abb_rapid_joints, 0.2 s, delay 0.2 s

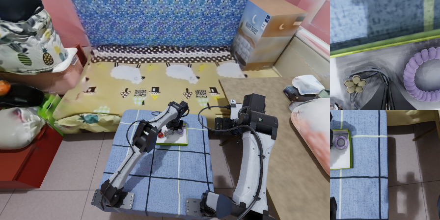R joints -14 76 99 -84 -6 -12, 273 -277 328, 49 -1 -87, 0 -100 1, 98. L joints -34 152 139 -74 0 -26, 430 -56 18, 4 -2 -100, -13 -99 2, 4. Camera -93 -17 869, 63 3 -78, 8 -100 2
T_ROB_R: MoveAbsJ [-13.8,76.2,98.7,-83.6,-6.4,-12.1], vmax, fine, tool0;
T_ROB_R: g_MoveTo 98.2;
T_ROB_L: MoveAbsJ [-33.6,151.9,139.0,-74.3,-0.2,-26.0], vmax, fine, tool0;
T_ROB_L: g_MoveTo 4.0;

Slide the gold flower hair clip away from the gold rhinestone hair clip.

T_ROB_L: MoveAbsJ [-33.7,150.9,138.1,-73.9,-0.1,-26.3], vmax, fine, tool0;
T_ROB_L: g_MoveTo 0.0;
